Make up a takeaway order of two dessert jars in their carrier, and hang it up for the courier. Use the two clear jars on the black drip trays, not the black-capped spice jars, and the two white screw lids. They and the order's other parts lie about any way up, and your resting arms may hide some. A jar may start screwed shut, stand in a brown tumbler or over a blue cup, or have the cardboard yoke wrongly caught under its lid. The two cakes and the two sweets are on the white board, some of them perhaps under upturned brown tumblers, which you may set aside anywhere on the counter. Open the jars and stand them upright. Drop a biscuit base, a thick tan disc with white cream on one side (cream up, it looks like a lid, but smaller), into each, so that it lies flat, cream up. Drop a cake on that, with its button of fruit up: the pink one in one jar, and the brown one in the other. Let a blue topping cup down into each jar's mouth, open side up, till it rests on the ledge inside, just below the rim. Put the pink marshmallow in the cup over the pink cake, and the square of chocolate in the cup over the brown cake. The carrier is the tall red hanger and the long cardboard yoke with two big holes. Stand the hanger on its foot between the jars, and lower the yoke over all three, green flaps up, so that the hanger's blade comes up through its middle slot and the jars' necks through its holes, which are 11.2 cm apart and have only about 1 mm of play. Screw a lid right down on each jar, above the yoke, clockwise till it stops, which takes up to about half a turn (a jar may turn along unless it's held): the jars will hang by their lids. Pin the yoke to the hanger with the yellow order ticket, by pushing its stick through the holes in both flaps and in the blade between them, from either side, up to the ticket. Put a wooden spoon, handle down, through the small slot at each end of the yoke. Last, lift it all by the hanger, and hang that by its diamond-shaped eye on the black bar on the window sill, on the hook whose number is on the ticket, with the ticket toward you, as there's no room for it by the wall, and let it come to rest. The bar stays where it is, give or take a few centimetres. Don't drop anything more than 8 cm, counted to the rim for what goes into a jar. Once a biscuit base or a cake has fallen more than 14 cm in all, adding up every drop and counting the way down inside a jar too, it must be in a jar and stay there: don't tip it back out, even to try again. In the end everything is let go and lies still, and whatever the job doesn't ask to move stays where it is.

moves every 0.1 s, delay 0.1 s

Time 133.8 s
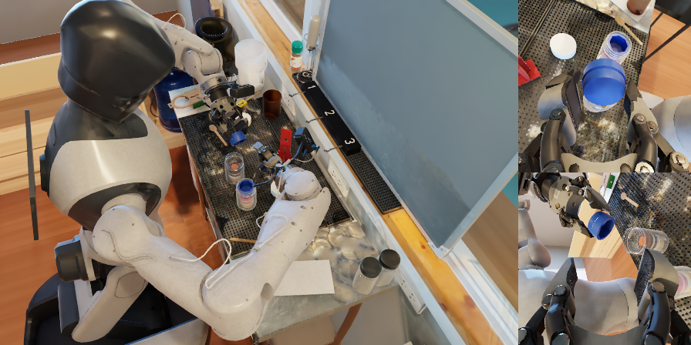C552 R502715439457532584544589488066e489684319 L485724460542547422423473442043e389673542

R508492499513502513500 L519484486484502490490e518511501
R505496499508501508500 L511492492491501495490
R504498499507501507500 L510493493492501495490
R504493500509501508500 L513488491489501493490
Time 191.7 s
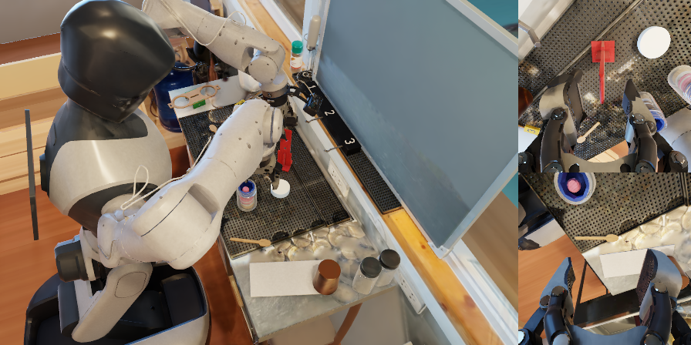C552 R501717413504599513599497489071e468640334 L521729469525596491467499405040e436654509

L501506501
L501506501
L501506501
L501507501
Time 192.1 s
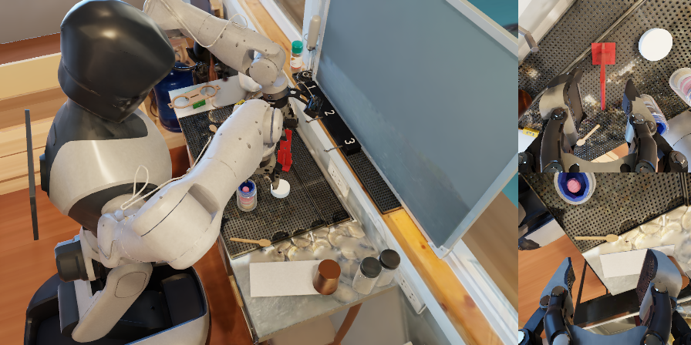C552 R501717413504599513599497489071e468640334 L522731469525596491468500405040e437654509

L501505501
L500503501500500500460
L500501501500500500460
L500501501501500500473
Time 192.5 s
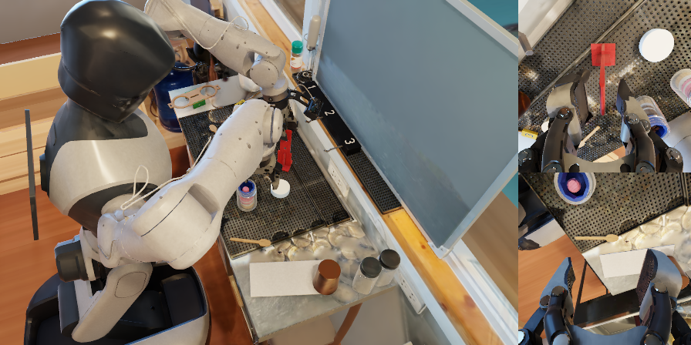C552 R501717413504599513599497489071e468640334 L522732469525596491467499405016e437655509

L500500501501500500493
L500500502500500500495
L500500502500500500495
L500500502500500500495
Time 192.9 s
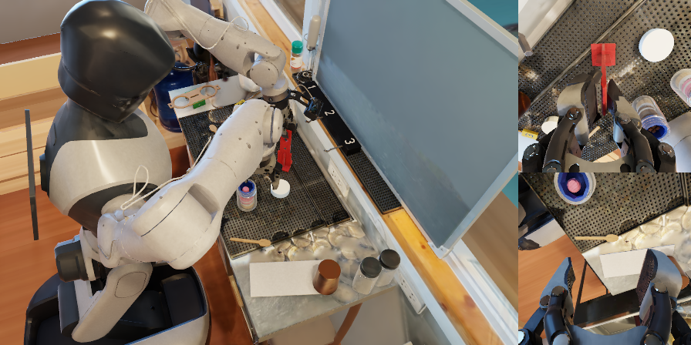C552 R501717413504599513599497489071e468640334 L522732469525596491467499406005e437655509

hold
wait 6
R503488493501503499500 L500485500
R506475486502506498500 L501470500
R509465479503509497500 L496458493500504499495
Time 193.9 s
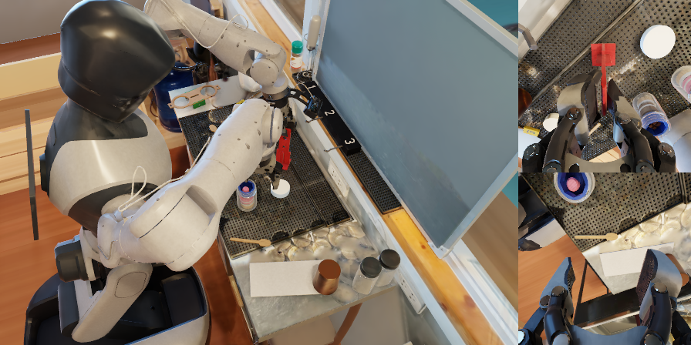C552 R502714412505599514599497487071e467640332 L521729470524597491467499405005e436654509

R510462475504511497500 L489457488500509499495
R511474473505510498500 L482464484500513499495
R511488473506509498500 L479472482500515499495
R507497479504506499500e486505482 L483483485500512499495
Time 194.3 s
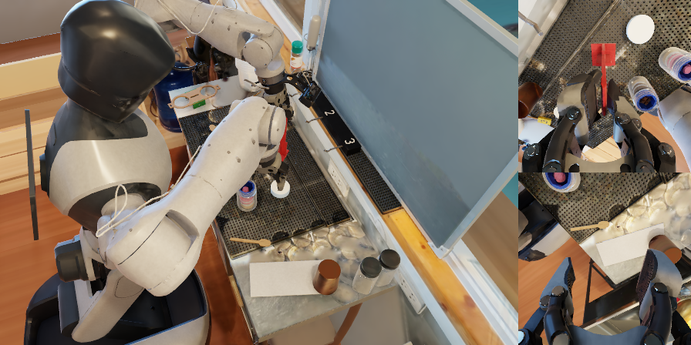C552 R506702403511598519596494473071e460642322 L516715465523597488454500411005e432649509

R506499479504505499500e486507482 L482483485499512499495
R509499474505506499500 L477481482500515500495
R507500481504505500500 L484484486500510500495e490488496
R506507482504504500500 L484488486500511500495e490489496
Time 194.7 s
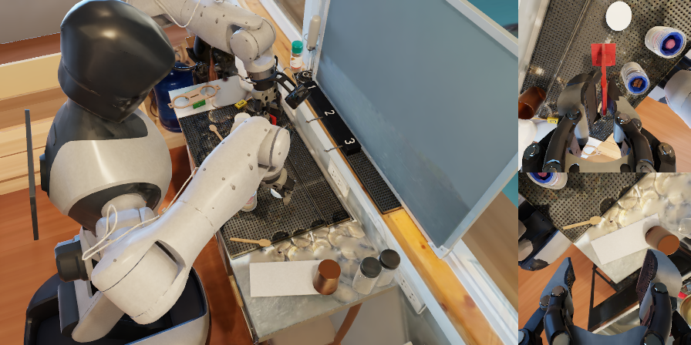C552 R510701394514596524593495465071e456646314 L509708459520596484439499421005e428646510

R507514477505504500500e491518479 L479490484500515500495
R506522479506503501500e493521478 L473492479500517500495
R505526483505502501500 L472495479500517499495
R503527487504501501500 L474499480500517500495
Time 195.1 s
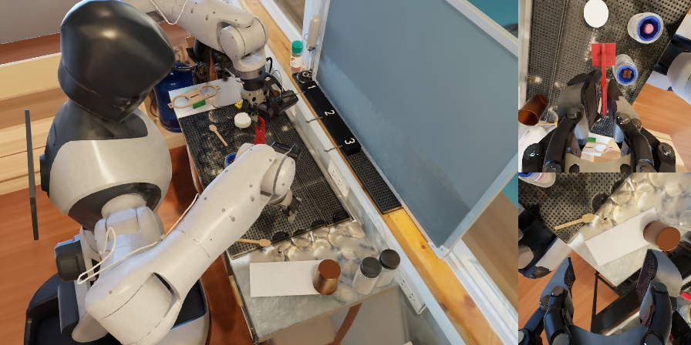C552 R513708386516594529592497460071e454653306 L500705453516597480424499436005e425643510

R502523489504501501500 L479500483499514500495e492493498
R502518492503501501500 L483501487499511500495e492492496
R501510496e497504496 L490501493501506500495
R499504499e496496501 L492501494501505500495
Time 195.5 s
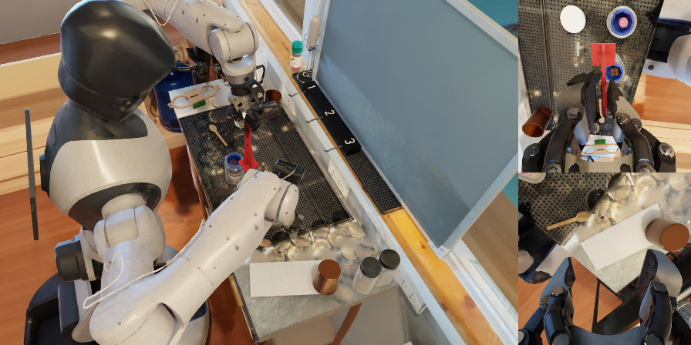C552 R514716381516593533591499458071e454661301 L492705447512596476413499451005e423641510

L491501492500506500495
L491501492500506499495
L492501494500505499495
L493500495500504500495e494493495
